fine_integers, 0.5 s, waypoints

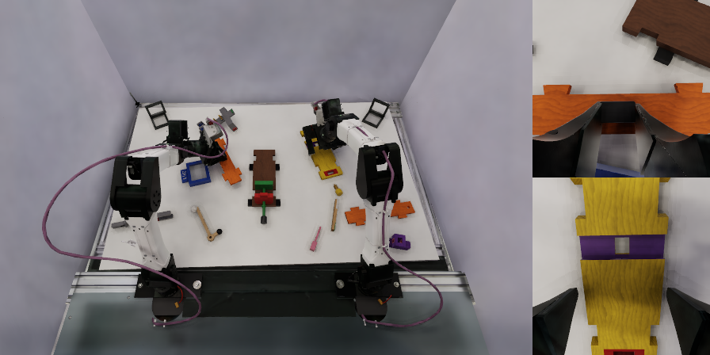R 498 -210 33, 45 13 -88, 29 -96 0, 93. L 453 166 69, 39 -81 -44, -90 -44 0, 34. Camera -184 -1 961, 51 1 -86, 0 -100 -1
49812,-21008,3301,-29535,-4306,-7321,9326,45342,16581,6926,19310,-12050,12027,3383

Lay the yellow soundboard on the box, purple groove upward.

50403,-20860,2119,-29528,-4318,-7364,9395,45345,16577,6936,19327,-12051,12004,0
